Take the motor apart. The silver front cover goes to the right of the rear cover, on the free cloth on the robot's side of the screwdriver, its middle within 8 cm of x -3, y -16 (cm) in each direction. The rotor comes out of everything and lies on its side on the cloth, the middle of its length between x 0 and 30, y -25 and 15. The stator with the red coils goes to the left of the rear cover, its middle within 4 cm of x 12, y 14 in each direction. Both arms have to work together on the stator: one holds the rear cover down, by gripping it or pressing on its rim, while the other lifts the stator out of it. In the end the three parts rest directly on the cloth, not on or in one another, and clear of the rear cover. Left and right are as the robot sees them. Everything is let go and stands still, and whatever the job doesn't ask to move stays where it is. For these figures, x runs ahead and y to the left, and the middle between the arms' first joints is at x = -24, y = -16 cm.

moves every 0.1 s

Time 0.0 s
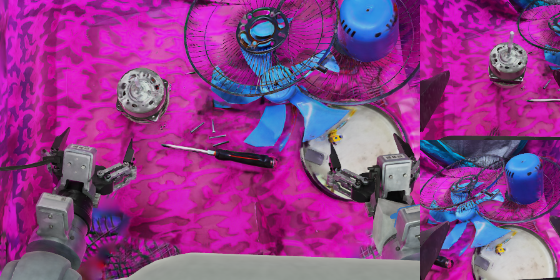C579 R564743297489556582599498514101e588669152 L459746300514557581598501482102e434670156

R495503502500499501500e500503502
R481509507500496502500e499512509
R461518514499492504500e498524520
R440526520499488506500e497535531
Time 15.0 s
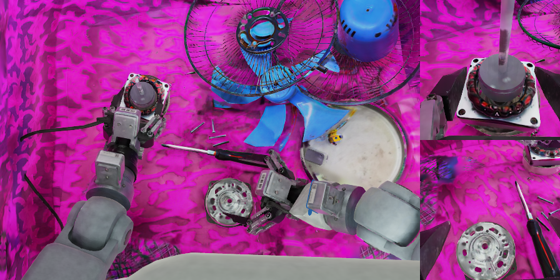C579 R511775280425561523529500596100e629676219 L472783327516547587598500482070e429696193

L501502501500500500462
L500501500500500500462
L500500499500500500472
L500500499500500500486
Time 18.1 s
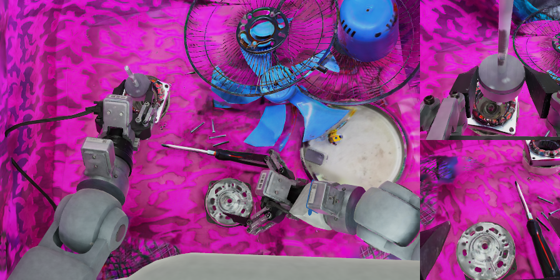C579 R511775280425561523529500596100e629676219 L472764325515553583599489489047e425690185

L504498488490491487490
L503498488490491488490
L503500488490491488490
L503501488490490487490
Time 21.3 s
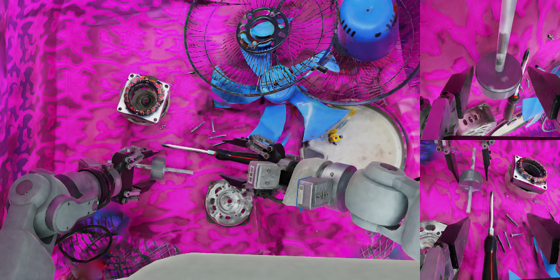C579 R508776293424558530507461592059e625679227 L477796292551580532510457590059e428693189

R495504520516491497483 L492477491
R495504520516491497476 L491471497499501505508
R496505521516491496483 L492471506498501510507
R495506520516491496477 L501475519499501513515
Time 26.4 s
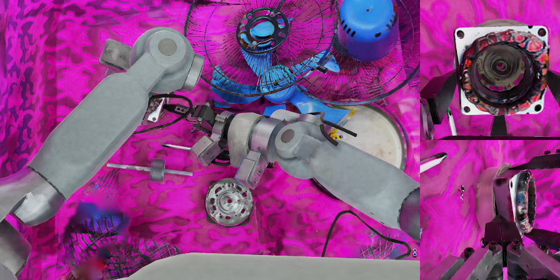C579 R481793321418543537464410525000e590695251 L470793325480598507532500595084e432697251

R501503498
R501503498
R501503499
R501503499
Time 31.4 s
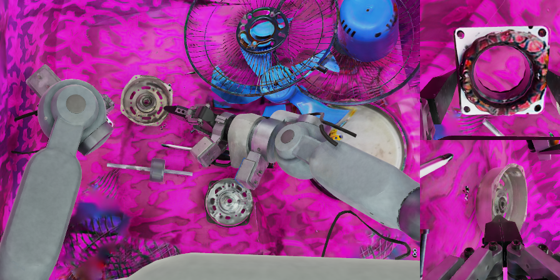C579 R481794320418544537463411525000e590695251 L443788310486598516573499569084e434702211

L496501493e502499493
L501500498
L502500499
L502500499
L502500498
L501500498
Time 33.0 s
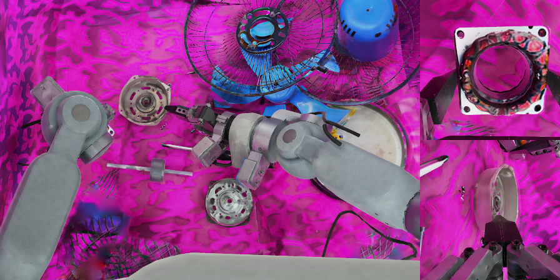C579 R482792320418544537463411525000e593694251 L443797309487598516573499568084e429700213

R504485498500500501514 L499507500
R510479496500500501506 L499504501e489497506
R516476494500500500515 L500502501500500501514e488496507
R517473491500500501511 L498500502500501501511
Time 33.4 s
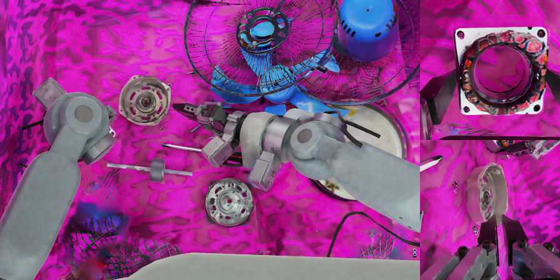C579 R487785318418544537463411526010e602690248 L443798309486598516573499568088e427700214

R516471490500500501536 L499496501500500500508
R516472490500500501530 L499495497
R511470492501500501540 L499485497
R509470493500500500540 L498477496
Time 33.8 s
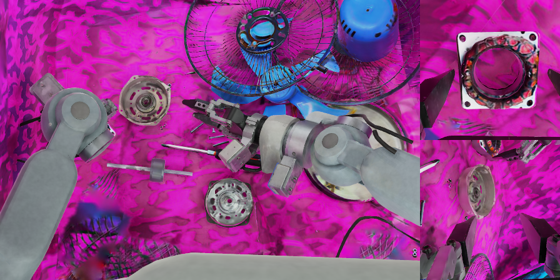C579 R495775315419545537463411526056e613685245 L443793310486598516573499568093e425699214

R503480495500499501531 L500475498501500499508e485493494
R499491498501499501515 L501480497503500498508e483491492
R498499499 L501485494503500499506
L503490494
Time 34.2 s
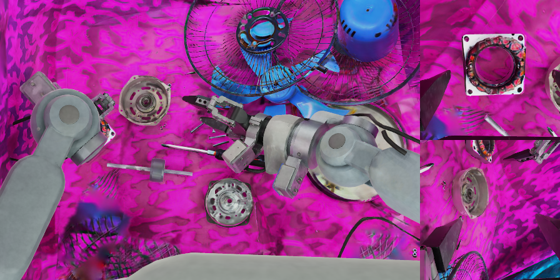C579 R495771314418544537463410525078e616683244 L444784310488597520573495568100e421697211

L502492495502500499500
L500494496503500499500
L501496494
L501496495502499500500
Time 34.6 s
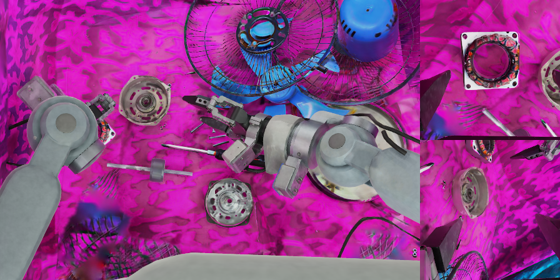C579 R495771314418544537463410525078e616683244 L445781309490596524573491567100e419696208

L500496496e493495494
L501496494502500499500e492494494
L500498496
L500502495
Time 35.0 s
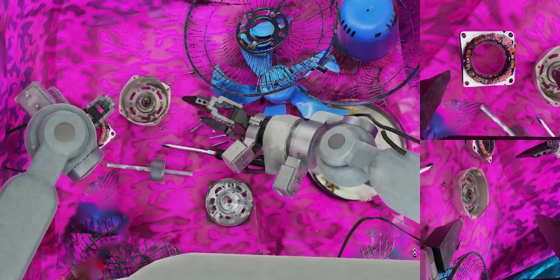C579 R495771314418544537463410525078e616683244 L445779309491596527573488567100e417694206

L498503497
L498503497
L498503497
L499503497
L499503498
L500502499
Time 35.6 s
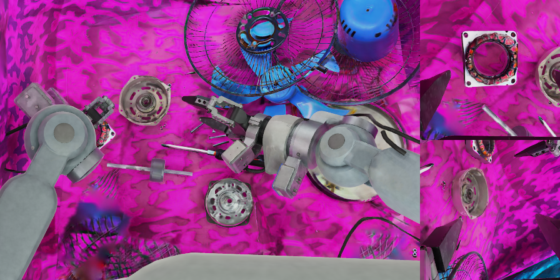C579 R495771314418544537463410525078e616683244 L445779308491596527573488567100e417694206

hold
hold
hold
hold
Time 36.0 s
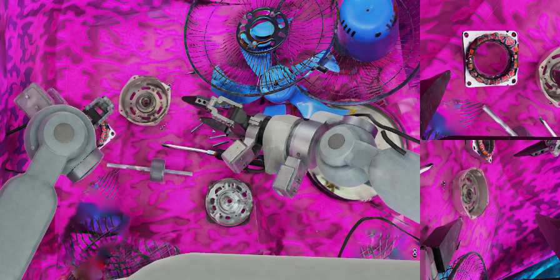C579 R495771314418544537463410525078e616683244 L445779308490596527573488567100e417694206

hold
hold
hold
hold
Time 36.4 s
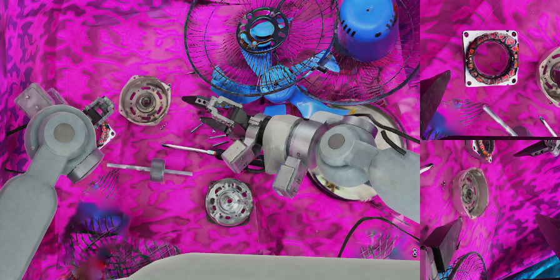C579 R495771314418544537463410525078e616683244 L445779308490596527573489567100e417694206

hold
hold
hold
hold
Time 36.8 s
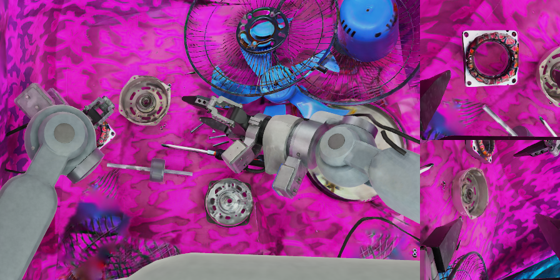C579 R495771314418544537463410525078e616683244 L445780308490596527573489567100e417694206

done
